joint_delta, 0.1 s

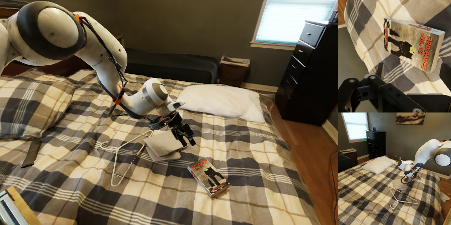R joints 18 48 -24 -97 -38 129 50, 636 -178 154, -9 -72 -69, 33 63 -70, 81. Camera 117 -403 695, 70 46 -55, 57 -82 3

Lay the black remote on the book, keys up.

R505489495483500514505499
